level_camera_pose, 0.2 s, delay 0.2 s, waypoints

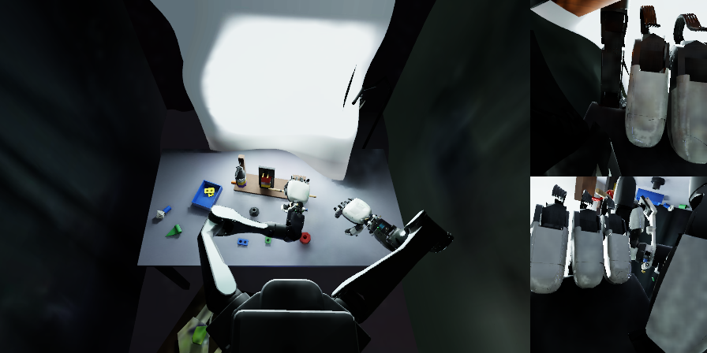R 320 1141 457, -66 73 -19, 49 22 -85, 54, tips 42 116 75, 45 36 81, 22 79 11, 36 77 -2, 48 77 -19. L 137 1141 595, 24 85 46, 16 -50 85, 37, tips 19 -104 81, 20 -41 83, 16 -73 18, 32 -72 8, 49 -71 -4. Camera 1248, 0 86 51, 100 0 0
R580785364434573481549522415054t500500500i500500500m500500500r500500500l500500500 L534785399524585546516450585037t500500500i500500500m500500500r500500500l500500500

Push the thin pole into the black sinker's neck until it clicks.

R580785364434573481549522415060t500498500i500502500 L533774396524585547515449585017
